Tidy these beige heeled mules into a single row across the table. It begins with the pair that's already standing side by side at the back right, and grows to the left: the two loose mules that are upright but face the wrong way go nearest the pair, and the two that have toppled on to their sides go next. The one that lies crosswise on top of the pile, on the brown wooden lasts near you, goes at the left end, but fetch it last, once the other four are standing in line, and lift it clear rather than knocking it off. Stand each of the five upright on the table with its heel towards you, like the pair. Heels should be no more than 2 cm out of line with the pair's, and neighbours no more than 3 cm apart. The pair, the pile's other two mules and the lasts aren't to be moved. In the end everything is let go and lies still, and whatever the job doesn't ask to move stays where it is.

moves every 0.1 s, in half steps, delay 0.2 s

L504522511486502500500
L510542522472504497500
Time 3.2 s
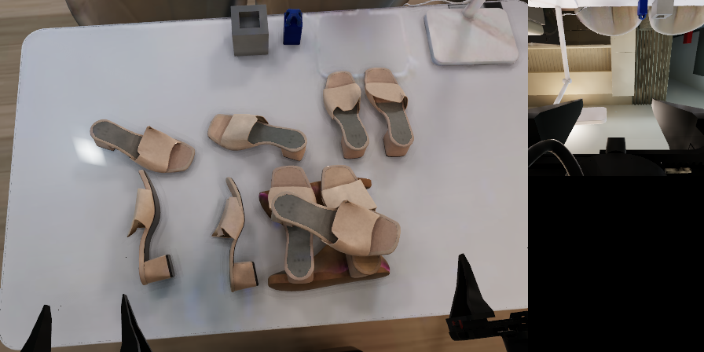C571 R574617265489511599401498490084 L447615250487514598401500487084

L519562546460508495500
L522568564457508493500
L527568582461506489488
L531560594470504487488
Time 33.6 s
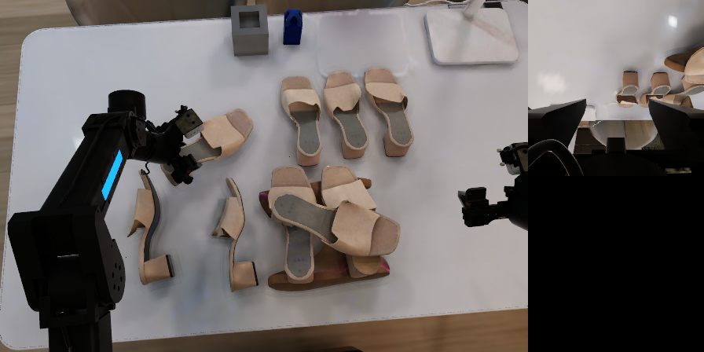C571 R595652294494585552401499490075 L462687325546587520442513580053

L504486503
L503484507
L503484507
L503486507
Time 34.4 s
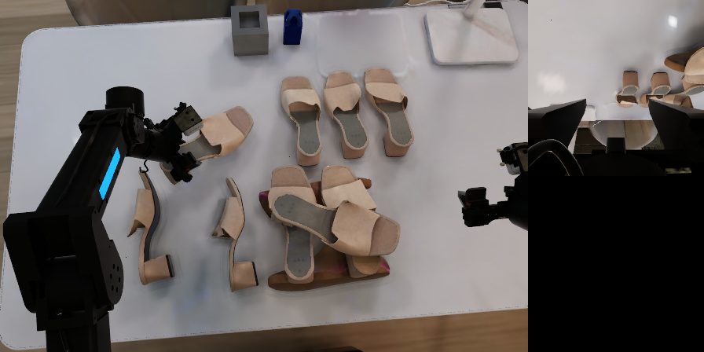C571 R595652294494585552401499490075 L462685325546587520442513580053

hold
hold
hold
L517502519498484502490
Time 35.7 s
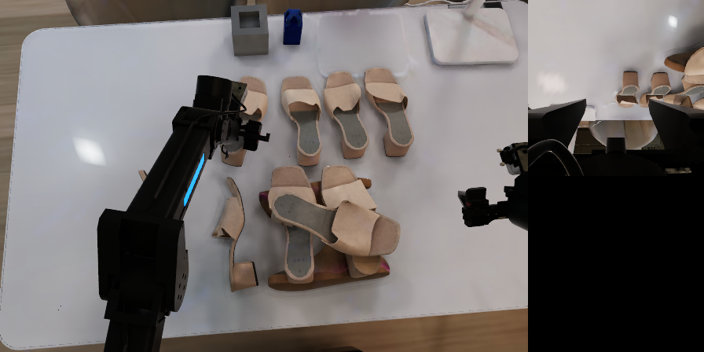C571 R595652294494585552401499490075 L490688339523589540404514523053

L517524517510468500490
L493542517507478505490
L484536510505486507490
L484516510505490509490
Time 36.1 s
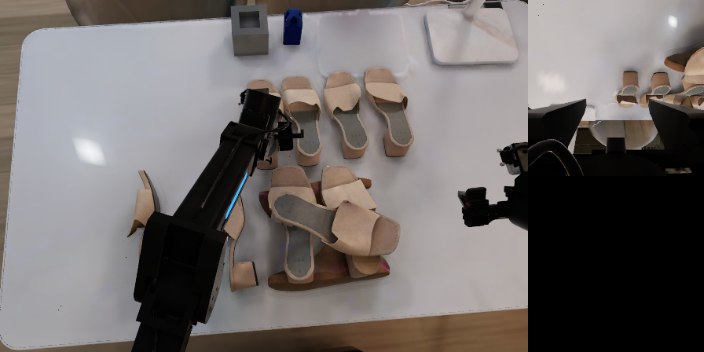C571 R595652294494585552401499490075 L502691339516587547402518501052

L484502511505492507490
L484504510505494507490
L485504508505494507490
L485504508505494507490
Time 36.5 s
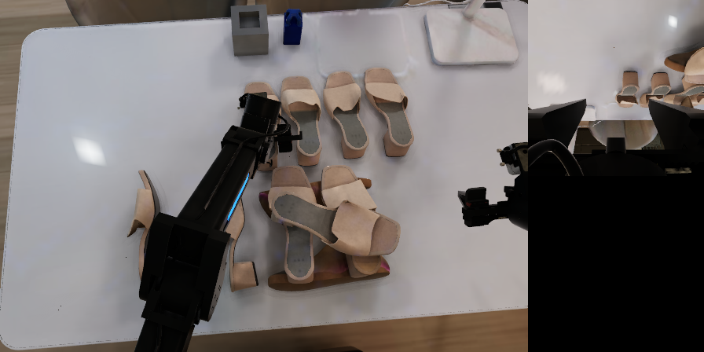C571 R595652294494585552401499490075 L502694339515587547402518499052

L487504506503494507490
L491502505
L496502501
hold
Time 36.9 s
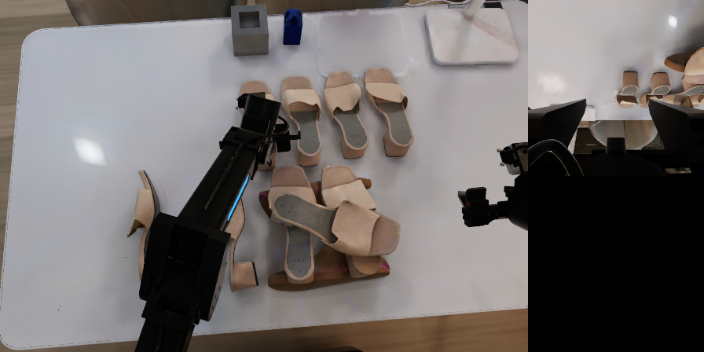C571 R595652294494585552401499490075 L500695340511586549401515496052

hold
L500498502500500500525
L500498500500500500525
L497474483500500500520
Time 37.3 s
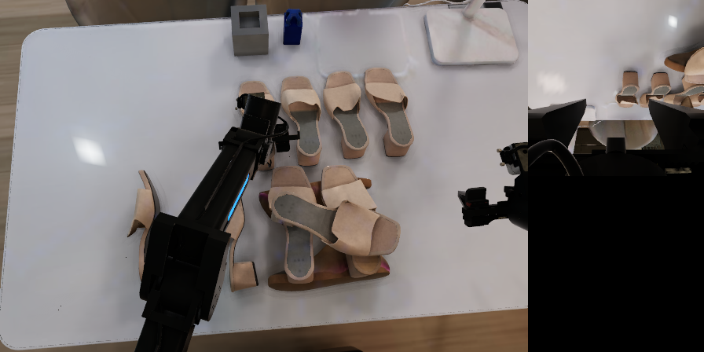C571 R595652294494585552401499490075 L500695340510586549401514496056

L492456462
L483432459500500500495
L471426457500500500495
L440446437496498501482
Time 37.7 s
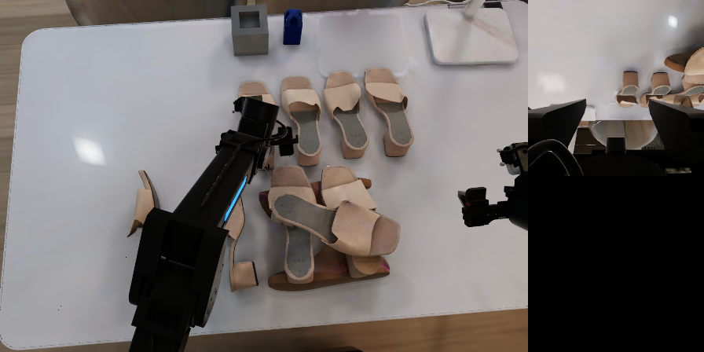C571 R595652294494585552401499490075 L498690335510587548401514496075

L412460420491496505485
L398462418489496504478
L402460419491496505484
L408458418491498505478
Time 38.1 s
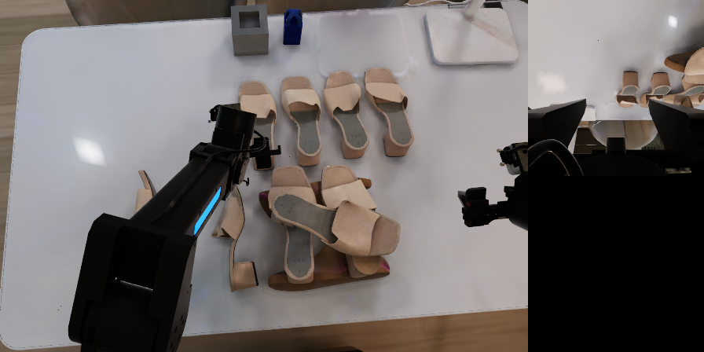C571 R595652294494585552401499490075 L485679322506589545401511492054

L409460414489498504485
L407466413489498504477
L408472409487498504484
L404488407487498504480
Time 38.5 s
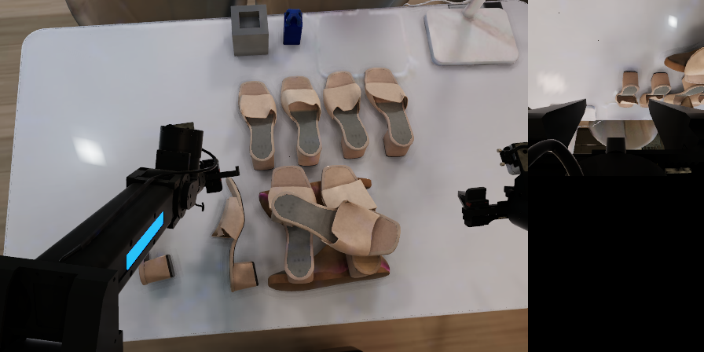C571 R595652294494585552401499490075 L463670305500591540401506487020

L404500407489500502487
L407522411491500503500
L408534418493502503500
L428538435496502501500
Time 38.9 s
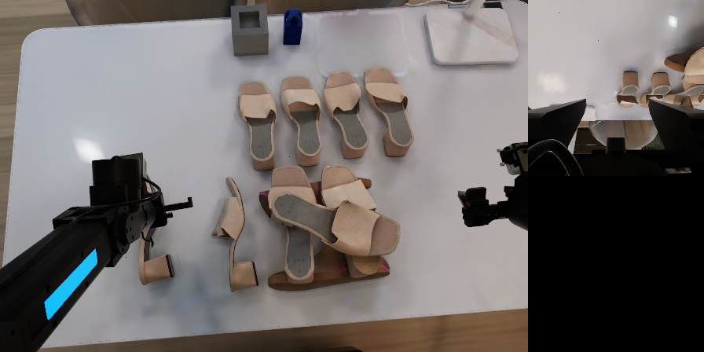C571 R595652294494585552401499490075 L443670287495594534402502482000

L447534451
L480520476498506498500
L500510488496506497500
L511502496499504496500
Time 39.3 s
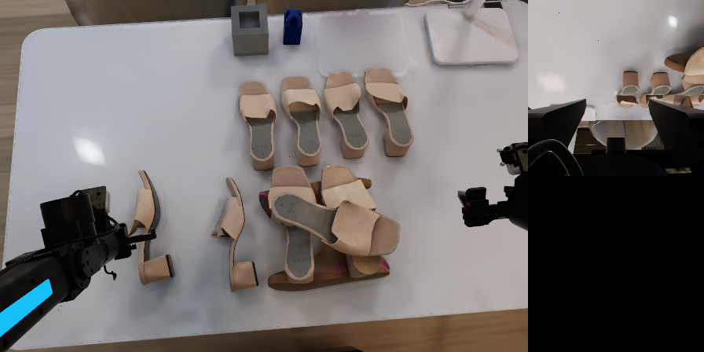C571 R595652294494585552401499490075 L431676278493594532402499480000

L511504494
L509504493
L509504493
L507502493
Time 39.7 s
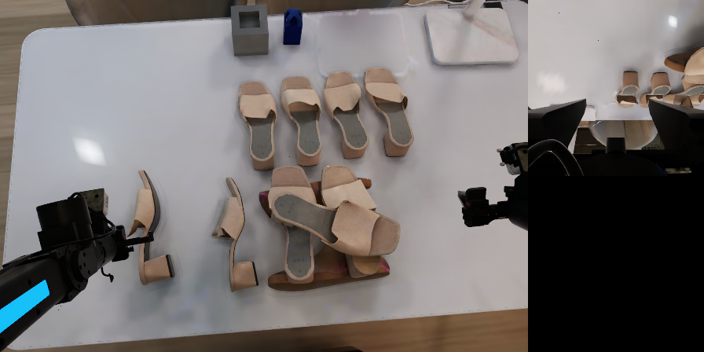C571 R595652294494585552401499490075 L430676278493594532402499481000

L505502495
L503502496
hold
hold
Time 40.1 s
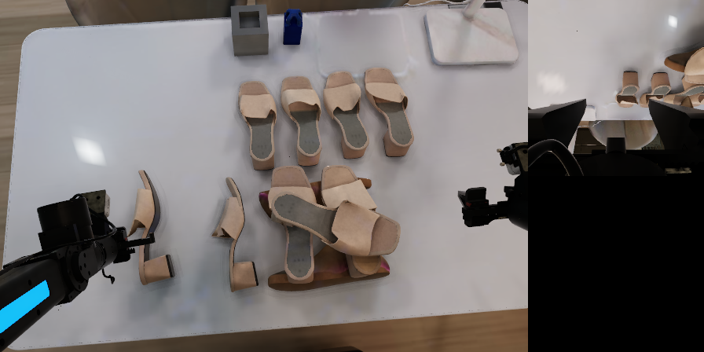C571 R595652294494585552401499490075 L431676277495595532402501482000

L502526500
L504550501
L504560503
L499554508
L509534510
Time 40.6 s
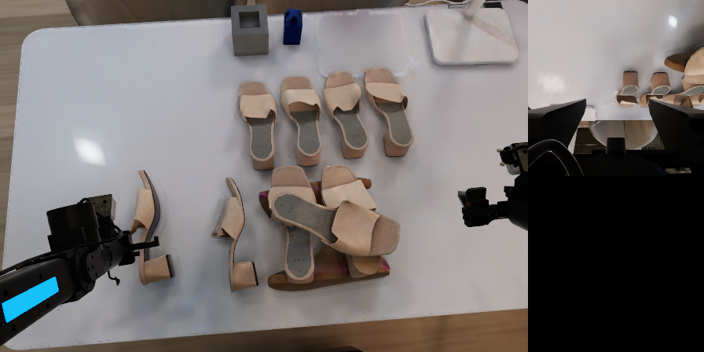C571 R595652294494585552401499490075 L432683276496595530402501483000

L520516512
L530496513
L533488508
L542482505
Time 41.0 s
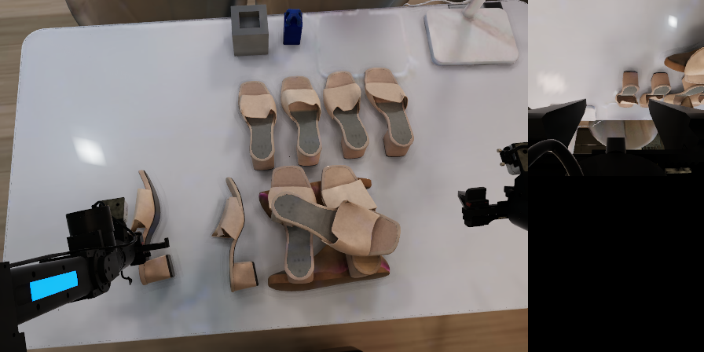C571 R595652294494585552401499490075 L435689277496595531401501483000

L548482504
L546482502
L541482499
L539482498
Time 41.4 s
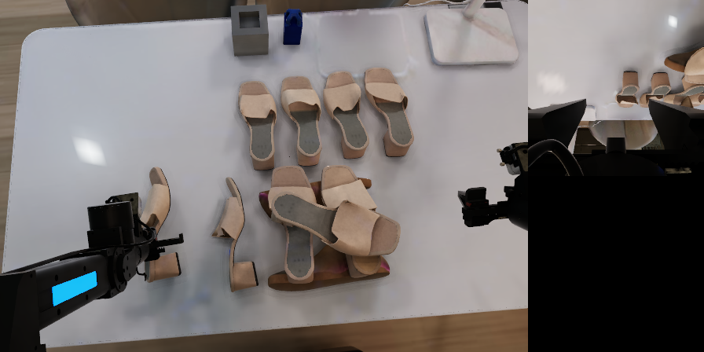C571 R595652294494585552401499490075 L442686279495595532401500483000

L536480504
L532476501506494503526
L529474497510490504526
L528488490517482505540
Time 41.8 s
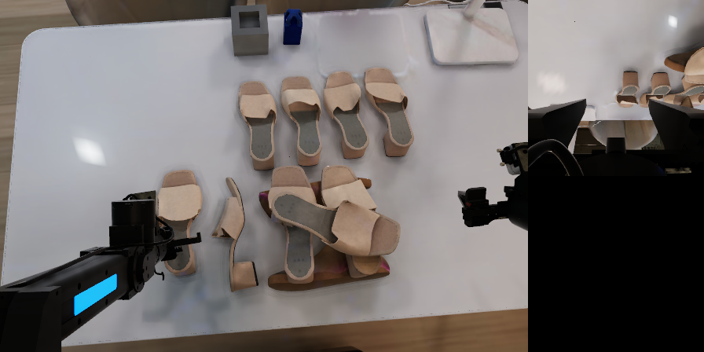C571 R595652294494585552401499490075 L451683279497595531401502484005

L529502487526478504540
L515502494520484503540
L500492512512490502527
L491492515508494503513
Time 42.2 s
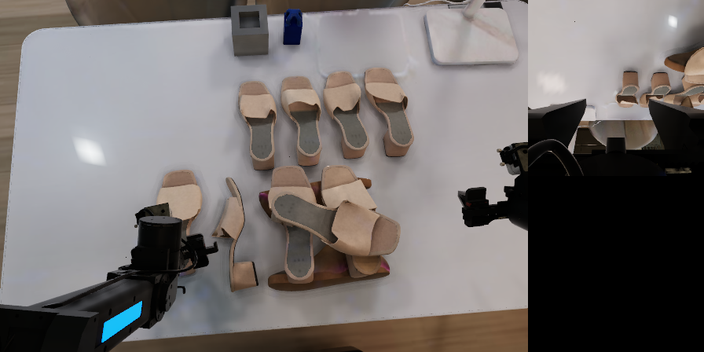C571 R595652294494585552401499490075 L458683274492592539403502477069

L493496507504496503500
L491496505
L493496503
L495498503
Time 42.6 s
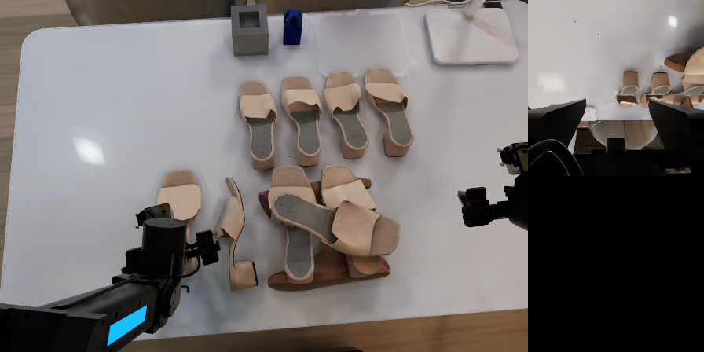C571 R595652294494585552401499490075 L458682276491591541403502475082

L497498504
hold
hold
hold
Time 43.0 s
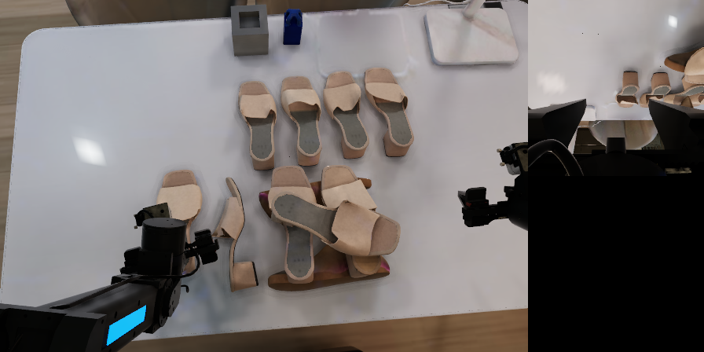C571 R595652294494585552401499490075 L457682276490590542403501474082

L495516503500504500500
L489532506500508500500
L492542509500508500500
L499540516500506498500
L503538521
L501538518
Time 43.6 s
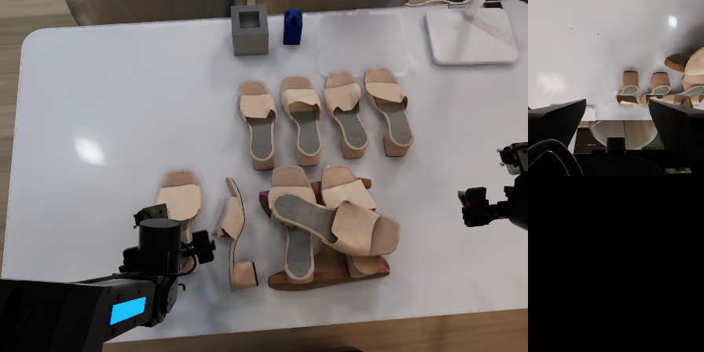C571 R595652294494585552401499490075 L455688278490590542403501476082

L503524509498504498460
L504510501498504498460
L504504499500502500460
L505504497498502500460
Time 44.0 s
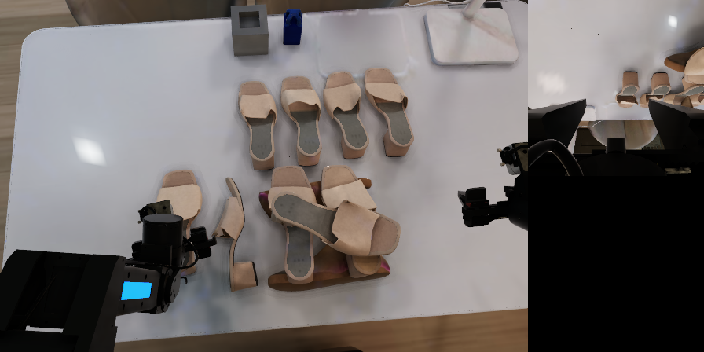C571 R595652294494585552401499490075 L455693280491590542403501477062

L503504496498502500460
L503504496498502500460
L503482496
L503458496
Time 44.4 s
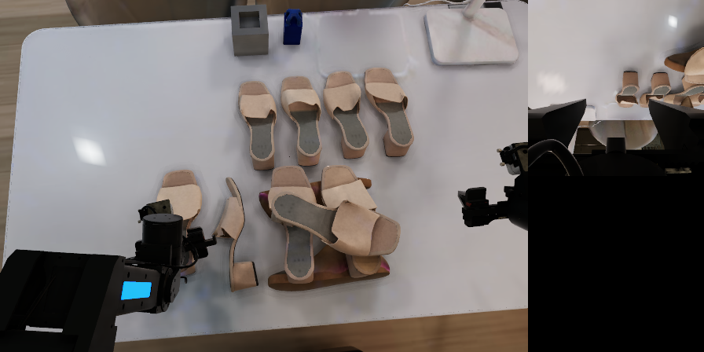C571 R595652294494585552401499490075 L455693280491590542403501477055

L502444498
L501442506
L502464502
L500484500
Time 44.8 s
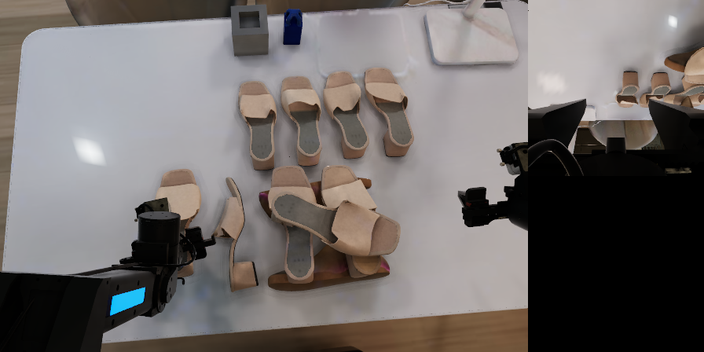C571 R595652294494585552401499490075 L455686279491591541403501477055

L500494502
L501492506
L501490508
L501490508
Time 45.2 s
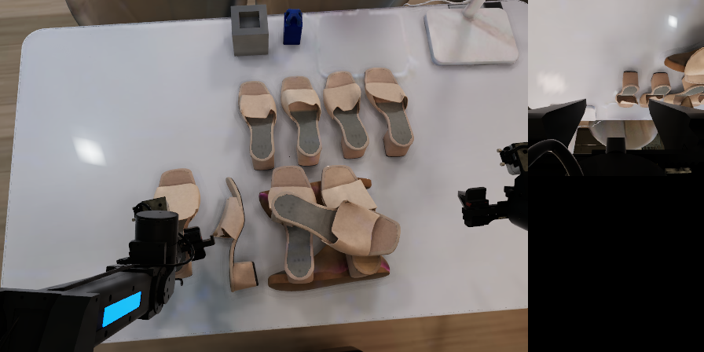C571 R595652294494585552401499490075 L455684279491591540403501477055

L501492508
L499496506
L499498504
L499498504
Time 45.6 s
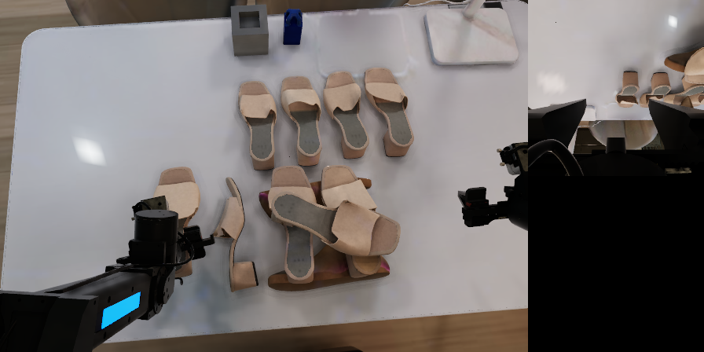C571 R595652294494585552401499490075 L455683279492591541403501478055

L499498504
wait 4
L507500532
L516500563
L521506591500500498490
L525514595
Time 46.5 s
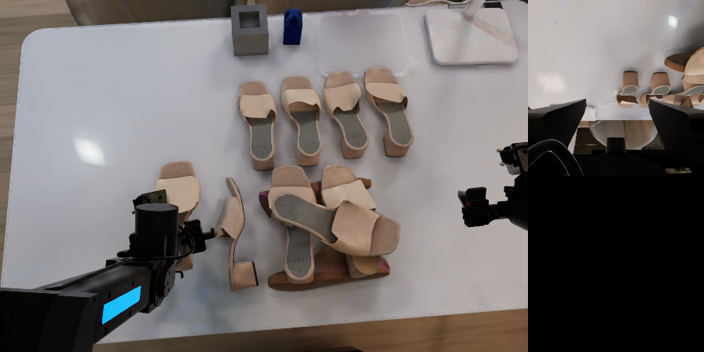C571 R595652294494585552401499490075 L456682285492590543403502478055

L526516602
L528516602496500501490
L526518600
L522520599494500501490
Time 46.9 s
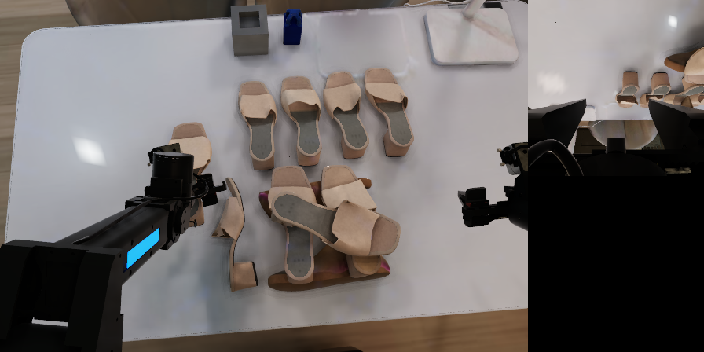C571 R595652294494585552401499490075 L461682308493589545402504479055

L520520599494500501490
L521520593494500501490
L520534560492498501490
L519546530491498503490
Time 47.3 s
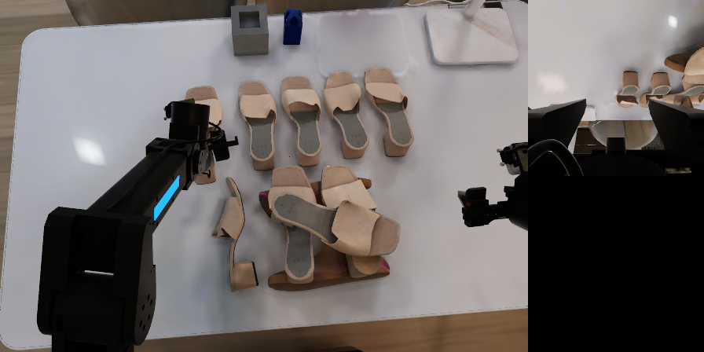C571 R595652294494585552401499490075 L466683331494588547402504480055

L513556504491498503490
L509558495493498503490
L503538496
L499522496
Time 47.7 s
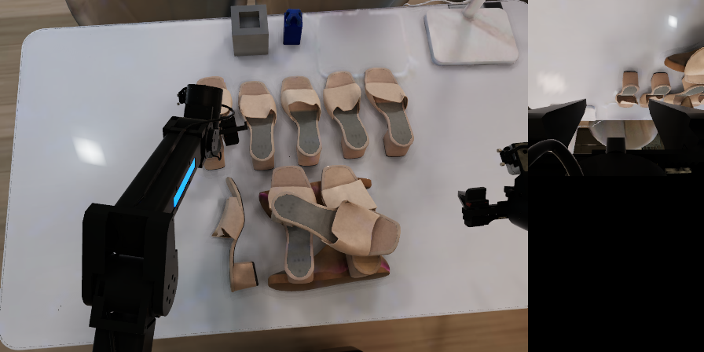C571 R595652294494585552401499490075 L470689339494589545402504480055

L496510497
L496510497
L498510498
L499510496
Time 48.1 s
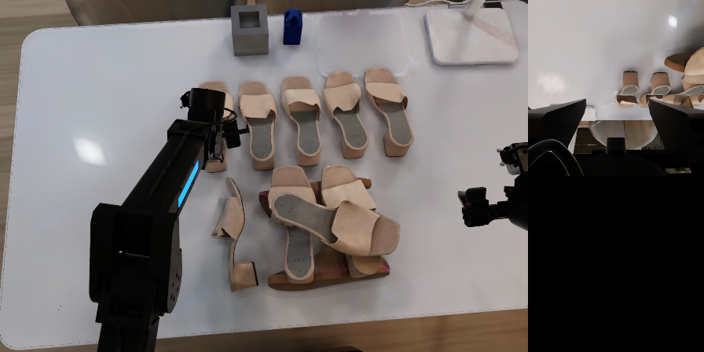C571 R595652294494585552401499490075 L470692338494590544402503480055

L499510494
L499508496
L499506496
L498504498
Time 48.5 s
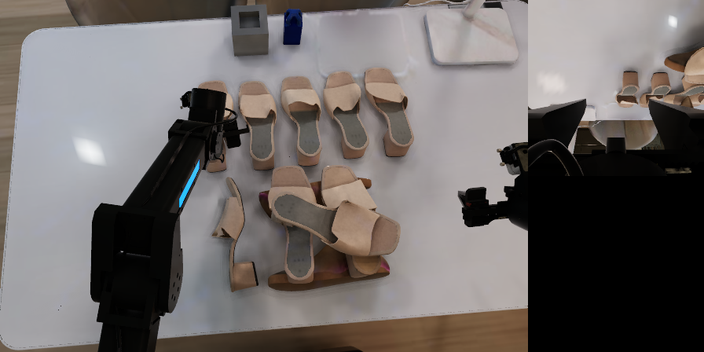C571 R595652294494585552401499490075 L470692338493589544402503480055

L498504498
L498504498
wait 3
L498502498500500500522
L500502498500500500522
L503476484498500500518
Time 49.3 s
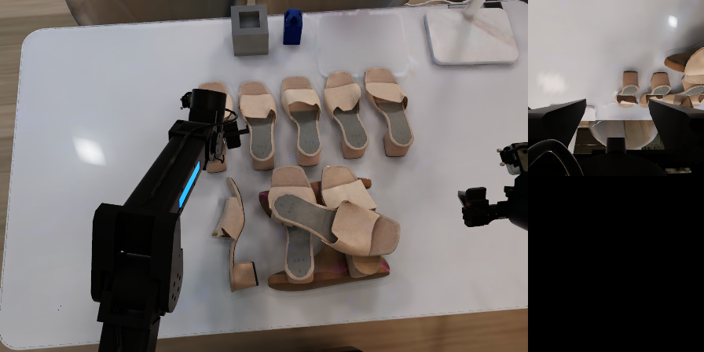C571 R595652294494585552401499490075 L470693338493589544402503479058

L504450474
L512426465501496494500
L516418462506490491500
L525428435503470480500
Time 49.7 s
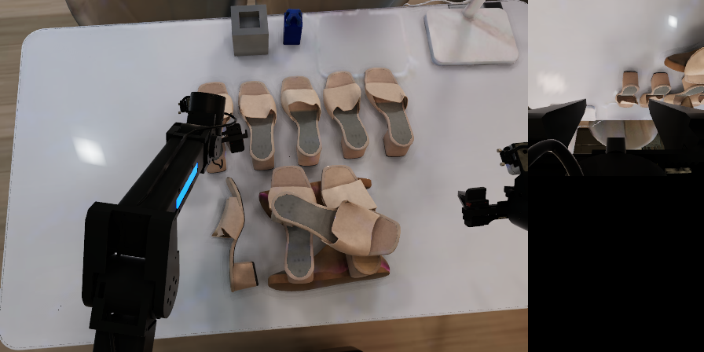C571 R595652294494585552401499490075 L469689333492591541402502478076

L533434412499454469500
L537436399498442463495
L538436395499436459495
L541450391499432457495
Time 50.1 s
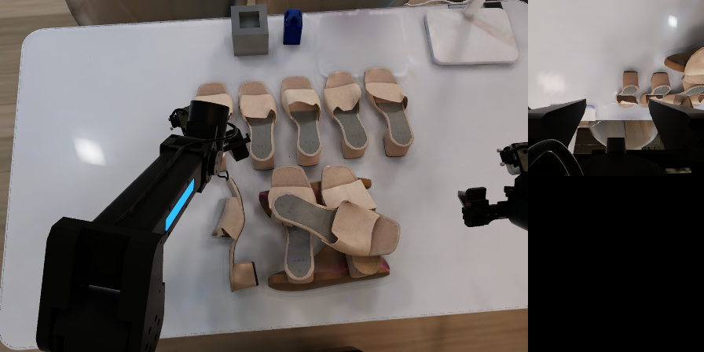C571 R595652294494585552401499490075 L473676319494592540410512458075

L541462387497430457500
L542486383493428458500
L542502383493426458500
L542526385492426462500
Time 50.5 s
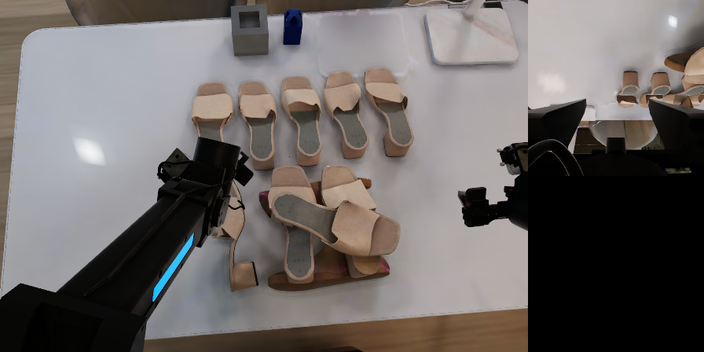C571 R595652294494585552401499490075 L480668294499594535446529421069

L541538391492428464500
L538544397491432466500
L534546404491434466500
L530534428494448473500
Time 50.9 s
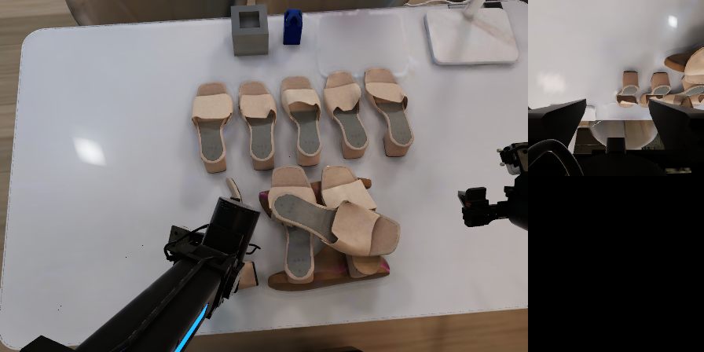C571 R595652294494585552401499490075 L487676271503596529491530405069

L525524447495460479500
L513512472498478489500
L505504485497490495500
L499500494
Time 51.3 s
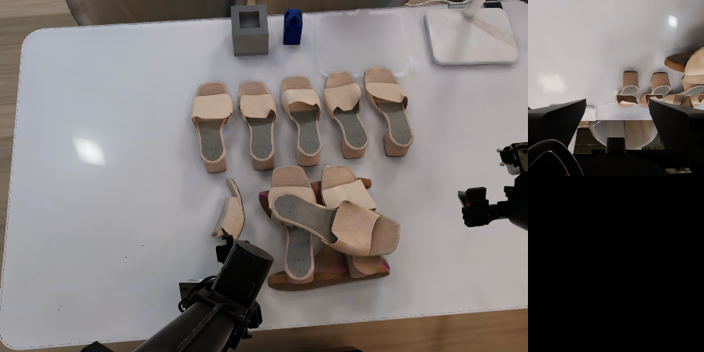C571 R595652294494585552401499490075 L491681261507595529519527406069

L499500492
L499500492
L497500491
L499500492
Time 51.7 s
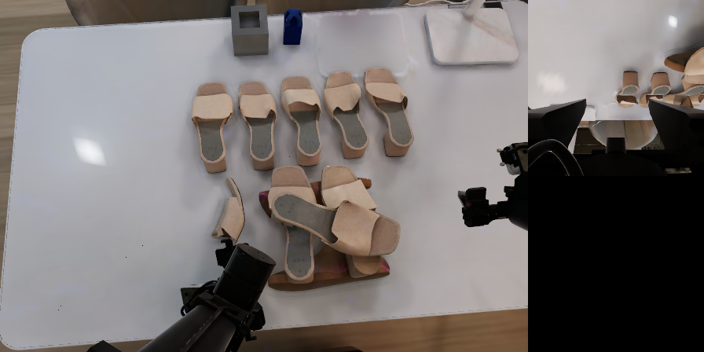C571 R595652294494585552401499490075 L491682260507595529522527406069

L501498496
hold
hold
hold
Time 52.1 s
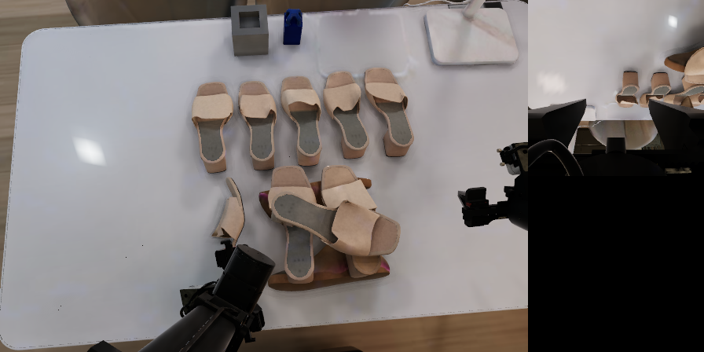C571 R595652294494585552401499490075 L491682259507596528522526406069

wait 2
L500518502
L501536506
L502546511
L503542517
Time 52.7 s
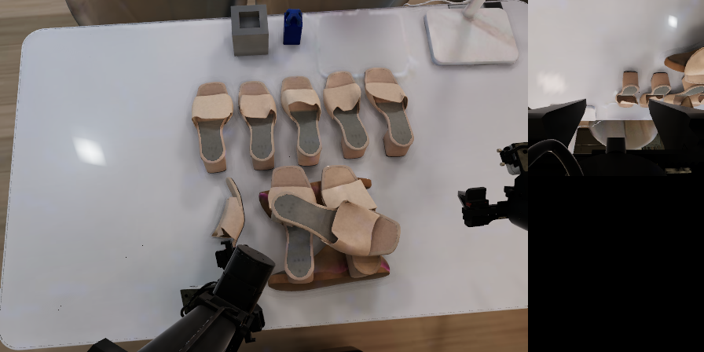C571 R595652294494585552401499490075 L491683259507596528522526406069

L503538517
L504538515
L503524509502500500460
L499510504502500500460
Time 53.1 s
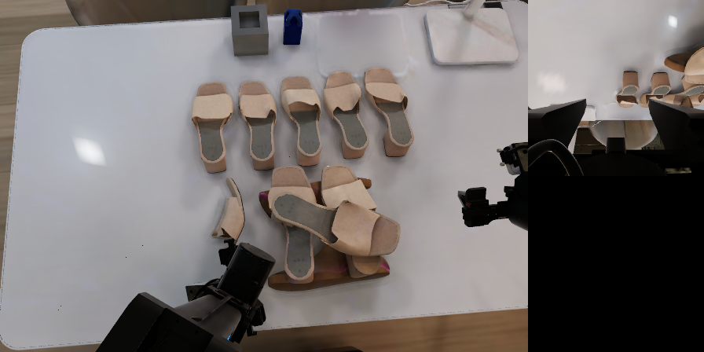C571 R595652294494585552401499490075 L492692262507596528522526406069

L500504502500500500460
L500504502500500500460
L498504502500500500460
L500504502500500500460
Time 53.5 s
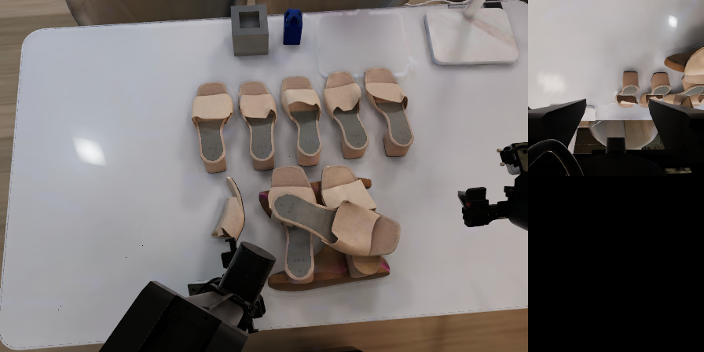C571 R595652294494585552401499490075 L492693262507596528522526406051

L498482500
L498458500
L498444500
L499442506
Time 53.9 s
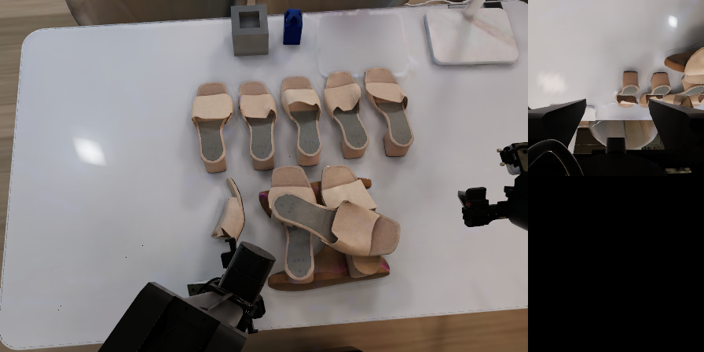C571 R595652294494585552401499490075 L492691261507596527522524406051

L498466502
L498486502
L498494502
L499494506
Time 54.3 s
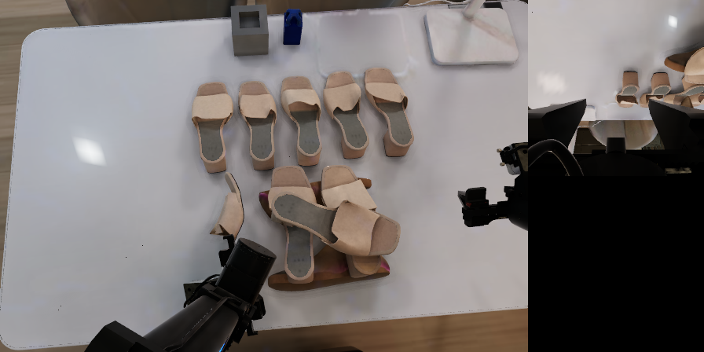C571 R595652294494585552401499490075 L492684261508596527522525406051

L499492506
L499492506
L499494506
L499498504
L499498504
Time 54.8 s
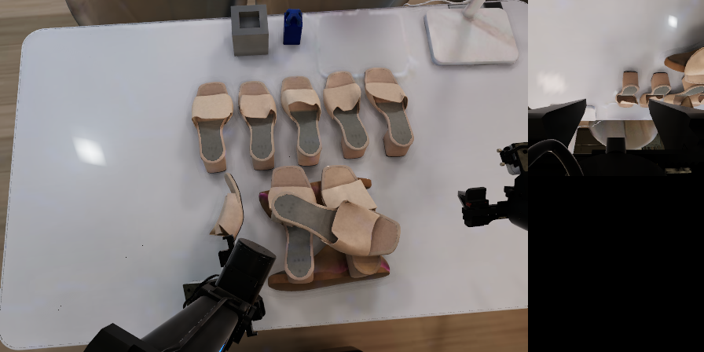C571 R595652294494585552401499490075 L492684262508596527522525406051

L499498504
hold
hold
hold
hold
